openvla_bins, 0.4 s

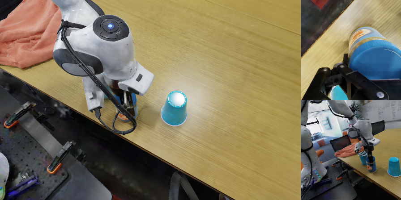R -78 12 765, 0 46 89, -28 -86 44, 75. Camera 772, -1 -45 -89

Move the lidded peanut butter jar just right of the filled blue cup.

128 127 128 127 129 128 255
